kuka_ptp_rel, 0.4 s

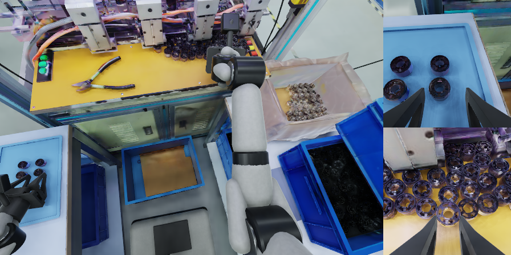R joints -15 -6 9 -91 -4 54 -1, 662 -227 238, 79 -8 -61, -10 -99 0, 24. L joints 1 62 -39 -83 57 -21 5, 410 385 35, 85 -3 -52, -3 -100 1, 43. Camera 268 -40 652, 37 -14 -92, -16 -98 9

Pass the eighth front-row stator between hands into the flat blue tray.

R: PTP_REL {A1 4.50, A2 5.15, A3 -4.29, A4 -14.63, A5 2.44, A6 8.63, A7 -3.84}
R: GRIP(18.7)
L: PTP_REL {A1 -2.52, A2 12.24, A3 -3.66, A4 -9.07, A5 0.21, A6 -0.88, A7 -8.44}
L: GRIP(42.2)
